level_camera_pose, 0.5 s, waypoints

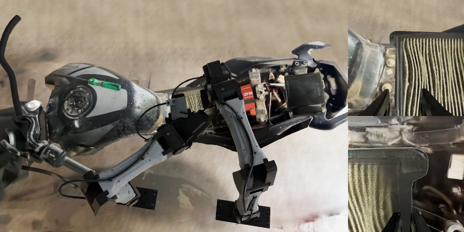R 79 869 357, -5 95 31, 99 0 16, 11. L -41 838 300, -6 66 75, 98 -10 17, 31. Camera 1821, -8 95 32, 100 8 0
R520717339495595531599500516011 L490709325494566575598490517031

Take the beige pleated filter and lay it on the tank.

R519716339494595532599500516000 L490720328490574566599498517030
